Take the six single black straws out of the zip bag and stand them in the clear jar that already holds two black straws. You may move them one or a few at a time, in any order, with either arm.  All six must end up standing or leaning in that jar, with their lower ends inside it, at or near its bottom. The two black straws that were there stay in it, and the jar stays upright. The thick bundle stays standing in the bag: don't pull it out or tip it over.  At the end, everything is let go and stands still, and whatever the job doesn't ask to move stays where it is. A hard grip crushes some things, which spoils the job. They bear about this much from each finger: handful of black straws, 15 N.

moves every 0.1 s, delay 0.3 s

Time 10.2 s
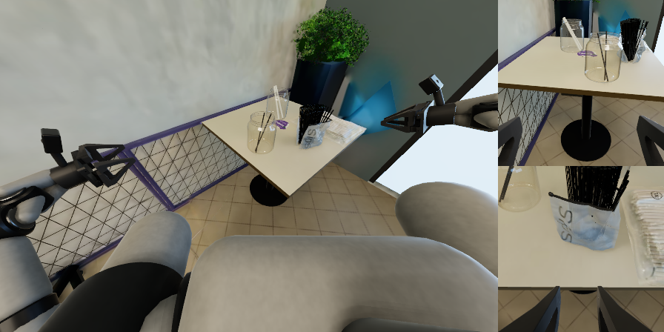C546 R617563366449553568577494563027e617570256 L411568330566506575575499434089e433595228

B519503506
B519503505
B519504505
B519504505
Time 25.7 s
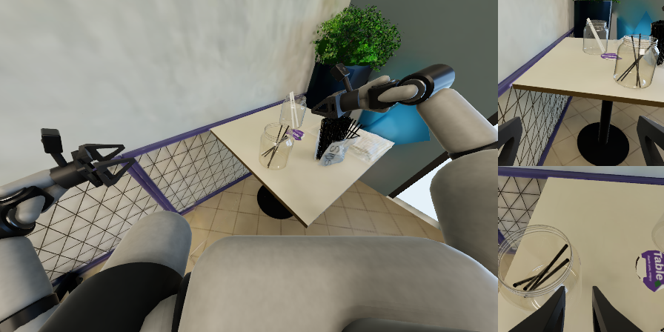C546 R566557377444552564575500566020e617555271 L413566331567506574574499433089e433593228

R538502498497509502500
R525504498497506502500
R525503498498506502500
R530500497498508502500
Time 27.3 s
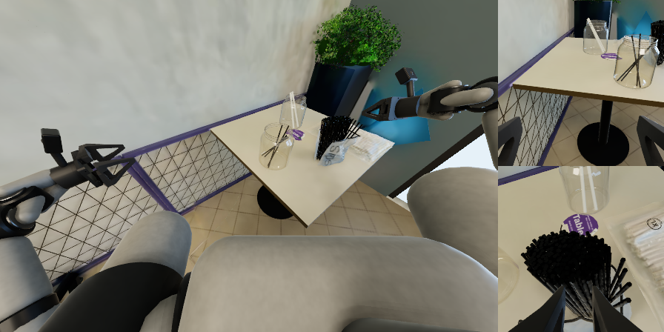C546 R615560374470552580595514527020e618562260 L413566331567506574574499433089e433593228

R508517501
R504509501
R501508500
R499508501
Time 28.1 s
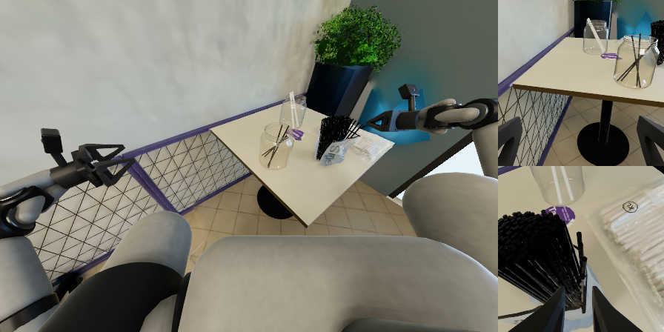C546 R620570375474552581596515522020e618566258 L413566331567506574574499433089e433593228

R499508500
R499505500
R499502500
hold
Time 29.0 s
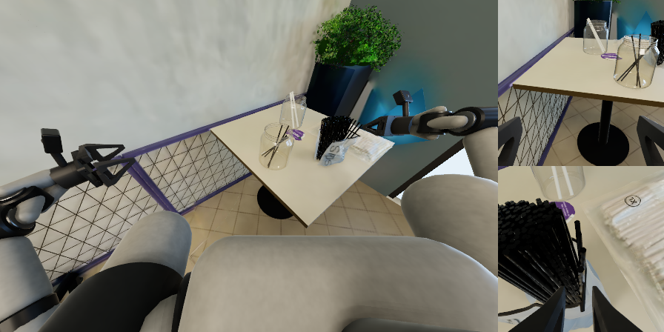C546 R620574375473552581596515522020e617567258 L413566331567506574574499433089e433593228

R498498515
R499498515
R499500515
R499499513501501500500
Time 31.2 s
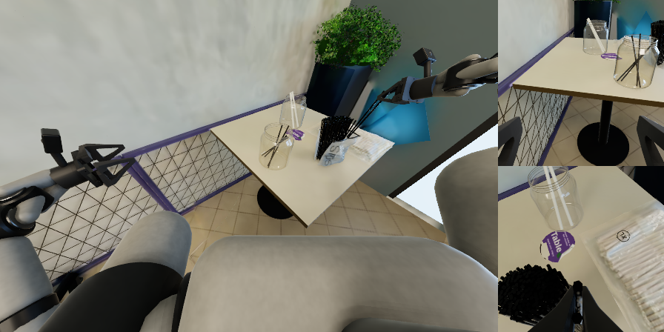C546 R624543385474552581596518520005e618544272 L413566331567506574574499433089e433593228

R482442493503493499500
R470464493503491498500
R467484493503491499500
R463499493501490500500
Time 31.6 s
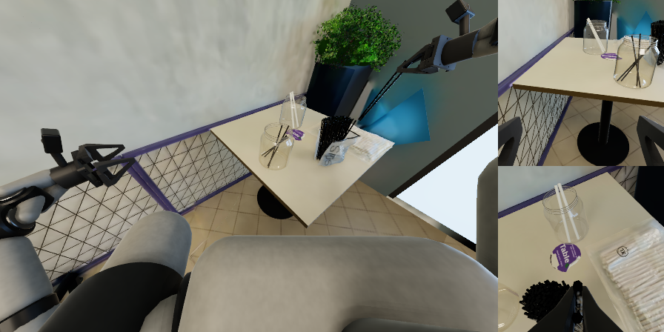C546 R621521384469551580595517526005e617530273 L413566331567506574574499433089e433593228

R479506496499494500500
R479505496500495499500e503501495
R470503494501493499500e503502495
R464504493501491499500
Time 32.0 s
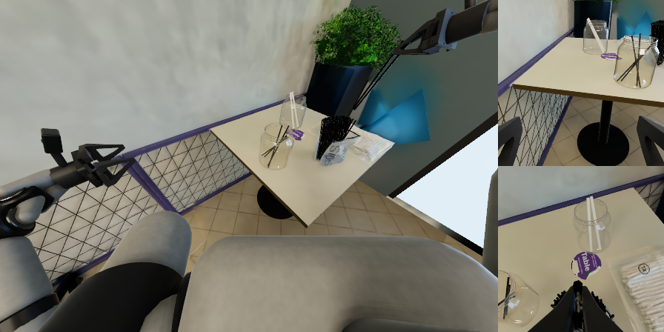C546 R608515381460548578591514538005e617528273 L413566331567506574574499433089e433593228

R479505496500494499500
R479504497501494499500
R469502495502492499500
R462503494502490499500
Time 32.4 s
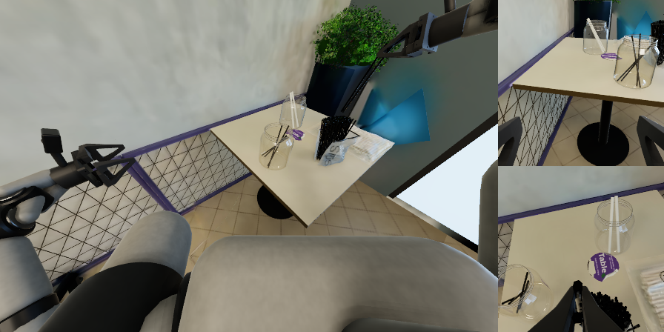C546 R596516380454548575588512547005e617530273 L413566331567506574574499433089e433593229

R476502497501494500500
R476503496501494500500
R469504495502492500500
R461504494502490500500
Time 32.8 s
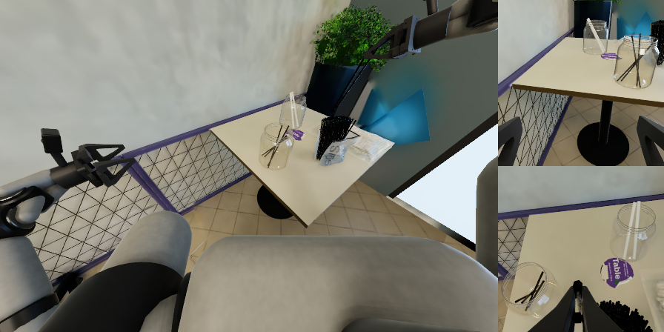C546 R586516378447547571583509555005e617532274 L413566331567506574574499433089e433593228

R476504497500494500500e499499501
R475503496501494500500e499498502
R469499494502492499500
R463499493503490498500
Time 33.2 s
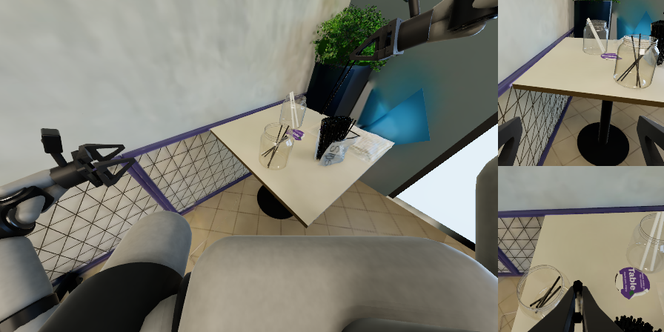C546 R574519377440546566576509564005e616533275 L413566331567506574574499433089e433593228

R475500496502493499500
R475500495501493500500
R468500494502492499500
R460501493502490499500
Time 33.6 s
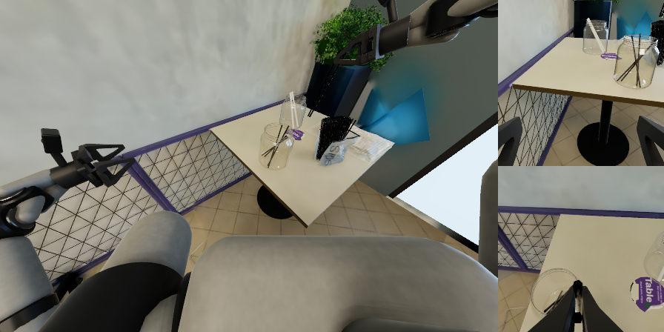C546 R563519375435545561570505571005e615534277 L413566331567506574574499433089e433593228

R474499495502493500500
R477498495502494500500
R474500495502493499500
R471500494502492499500
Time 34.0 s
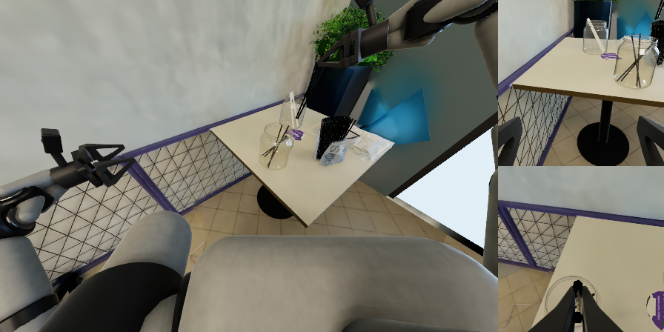C546 R550520374429544555562503578005e613535280 L413566331567506574574499433089e433593228

R477499495502494500500
R483498496501495500500
R486499497501496499500
R488499497501497499500
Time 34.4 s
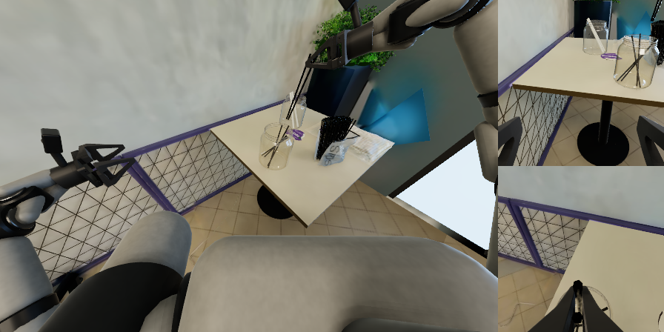C546 R542520373426544551557501582005e611535283 L413566331567506574574499433089e433593228

R490499497501497500500
R490500498
R491500497500497500500
R490500497500497499500
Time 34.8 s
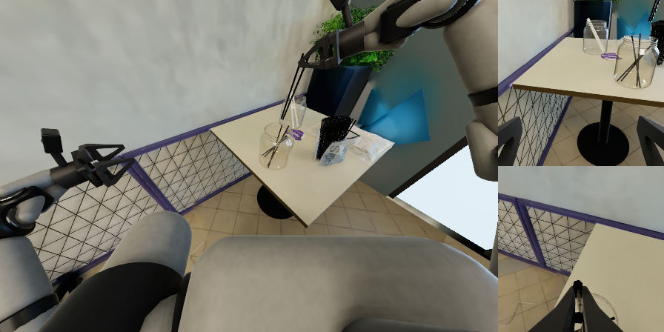C546 R538520372424543548553500584005e610535284 L413566331567506574574499433089e433593228

R491499498501497499500
R493499498
R497499498
hold
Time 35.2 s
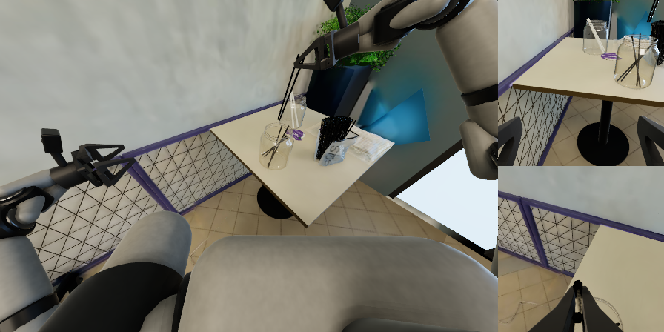C546 R534520372423544546551499586005e609535285 L413566331567506574574499433089e433593228

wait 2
R498508498
R497516497
R496528498
R498538501
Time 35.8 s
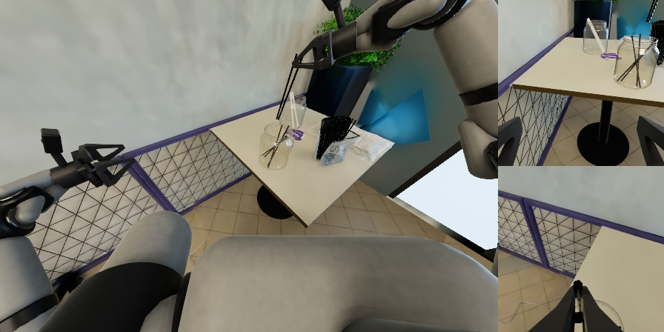C546 R533520371422543546550498587005e609536285 L413566331567506574574499433089e433593228

R500528501
R500528502
R499532505
R497536503
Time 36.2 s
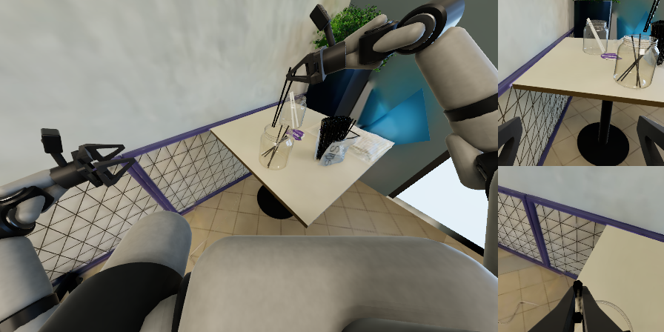C546 R531532370421543544548500588005e610542284 L413566331567506574574499433089e433593228

R498541503
R497538503
R497537503
R497538503
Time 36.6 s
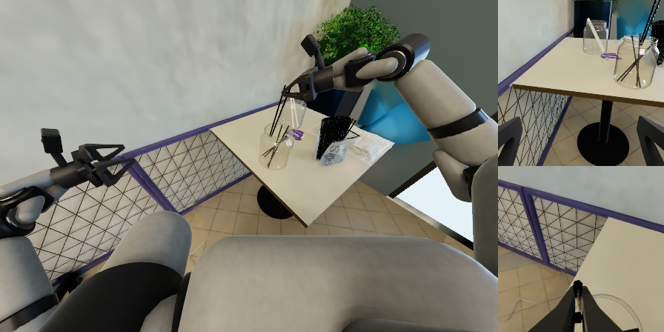C546 R529543372421543545549499587005e610548283 L413566331567506574574499433089e433593228

R497536503
R496534502
R498521502
R499516502
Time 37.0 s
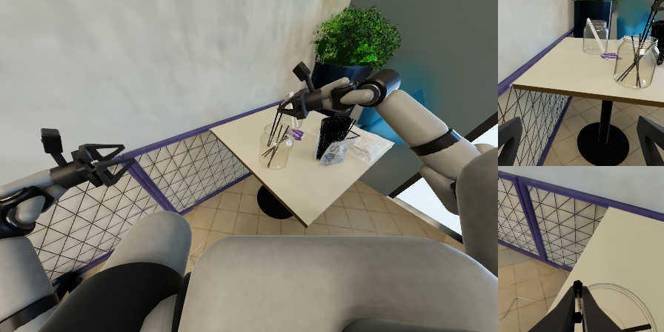C546 R528557373422544545549498587005e610554281 L413566331567506574574499433089e433593228

R499517503
R499519502
R499519501
R500513502
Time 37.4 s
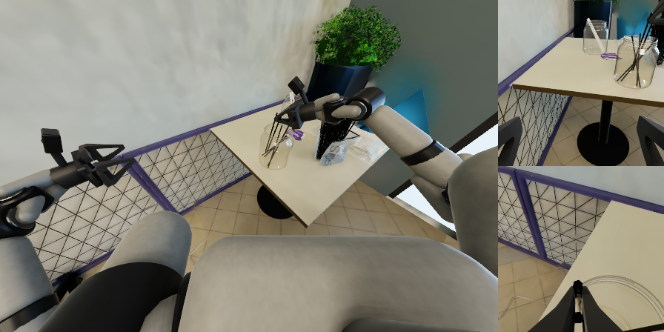C546 R526564374422543545549497587005e609558280 L413566331567506574574499433089e433593228

R500511501
R501510502
R500511502
R500511501
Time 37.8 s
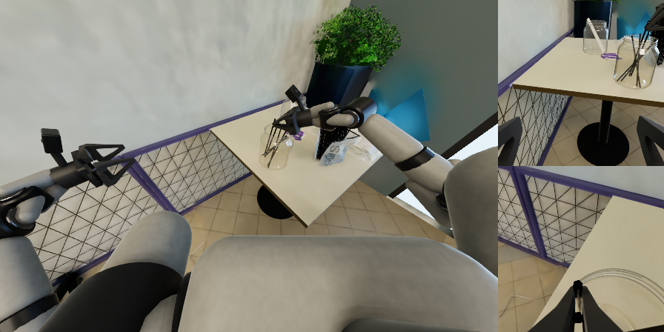C546 R526570374422543545549498587005e609561279 L413566331567506574574499433089e433593228

R499510500
R501507501
R501504500
R501503500
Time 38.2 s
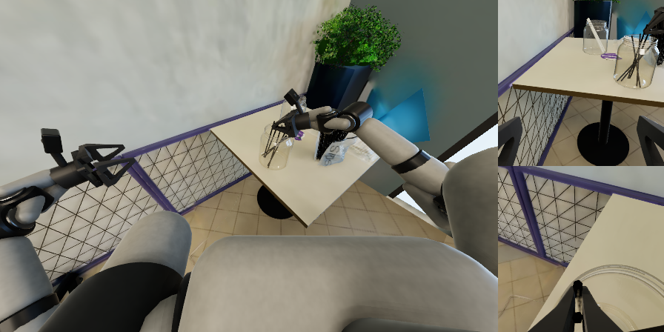C546 R526572374422544545549498587005e608562279 L413566331567506574574499433089e433593228

R501503500
R501503500
R501502500
R501502500
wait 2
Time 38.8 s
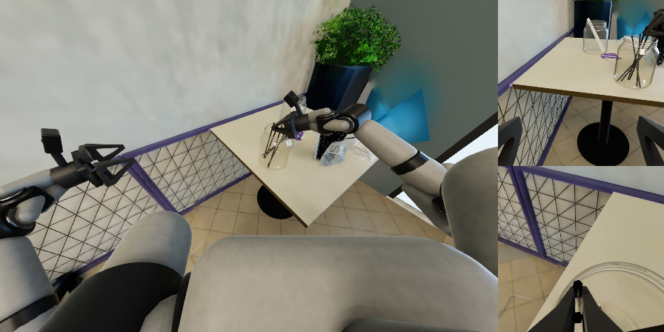C546 R526573374422544545549498587005e608562279 L413566331567506574574499433089e433593228

hold
hold
R500500501500499500514
R500499501500499500512
R500500500499500500507
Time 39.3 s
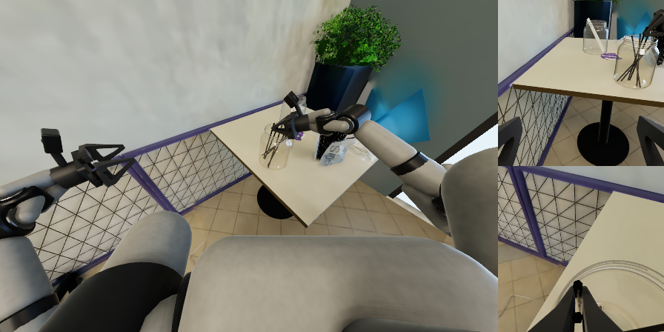C546 R526574374422544545549499587005e608562279 L413566331567506574574499433089e433593228

hold
hold
hold
R502489498
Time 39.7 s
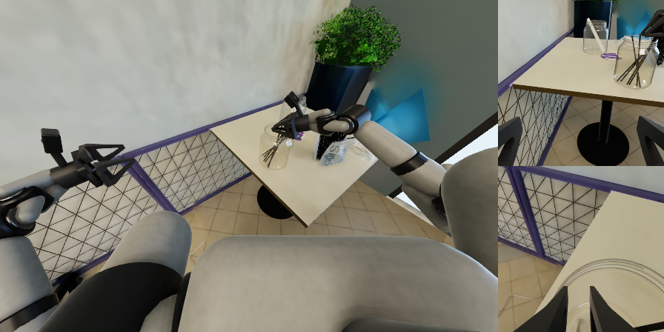C546 R526574375422544545550498587016e608562279 L413566331567506574574499433089e433593228

R506478497
R517463498501501500500
R528454499501503499500
R534470501500506498500
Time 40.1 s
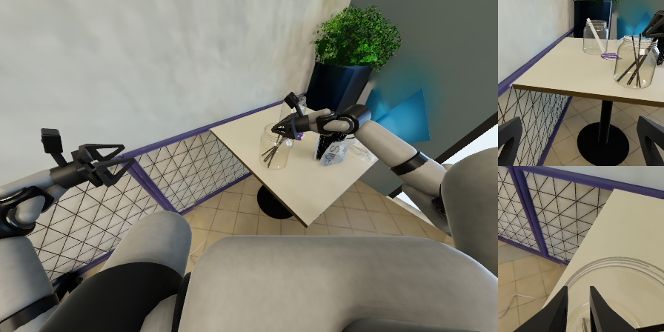C546 R526572374421544544549501587016e609560279 L413566331567506574574499433089e433593228

R536488502499507499500
R537498502498508499500
R526504502498506499500
R525502502499506499500
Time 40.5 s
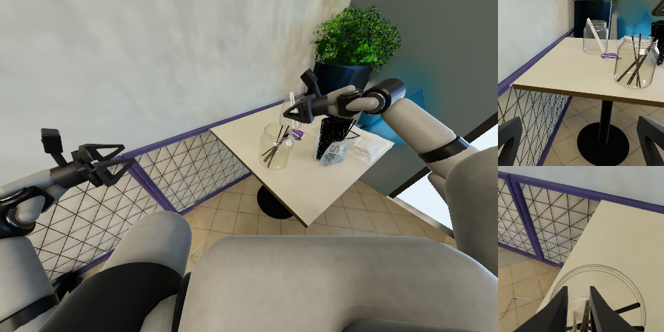C546 R540557374425543550555501583016e614554275 L413566331567506574574499433089e433593228

R531501503498507500500
R540502505498509499500
R527503504498506499500
R527504504498507499500
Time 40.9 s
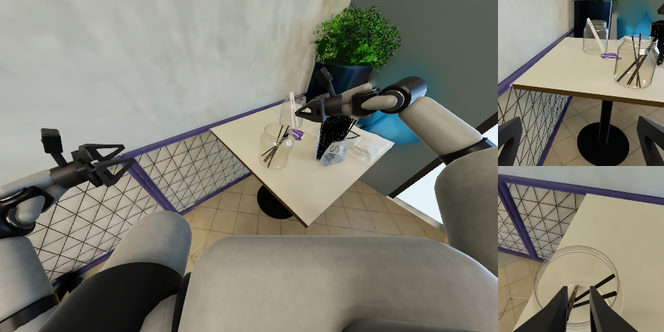C546 R549557374429544554561502579016e617552272 L413566331567506574574499433089e433593228

R533502504498508500500
R541502505498510499500
R528504503498507499500
R526505503498506500500
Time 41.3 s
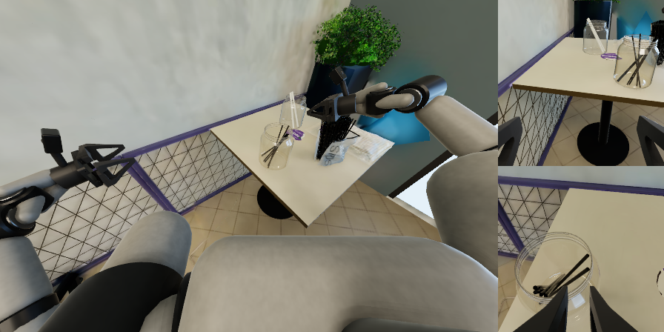C546 R561557376434546559568504573016e619551268 L413566331567506574574499433089e433593228

R533502504498508500500
R542502505498510499500
R526502502499506499500
R526504503498506500500e501504497
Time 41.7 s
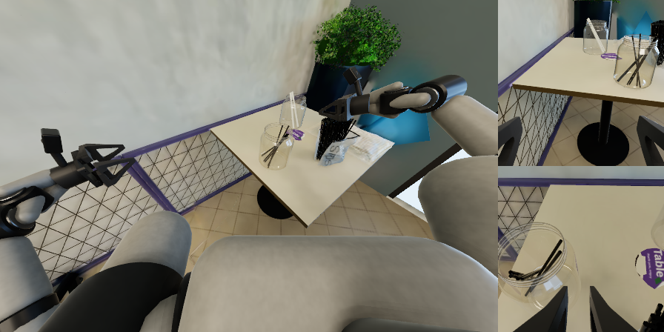C546 R573558377440547565575506566016e621550264 L413566331567506574574499433089e433593228

R533502504498508500500e501504497
R541500505498510500500
R525501502499506500500
R525503502498506500500
